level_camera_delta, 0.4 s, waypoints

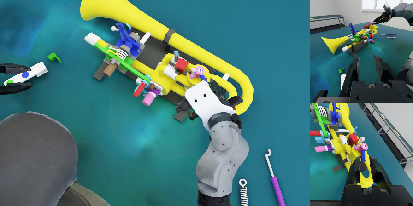R 110 778 341, -13 41 90, 80 -49 34, 18. L -270 769 354, 93 31 22, 24 -2 -97, 32. Camera 949, 0 93 36, 100 0 0

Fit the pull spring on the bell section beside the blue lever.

R503494481499500501499 L500500500500500500499
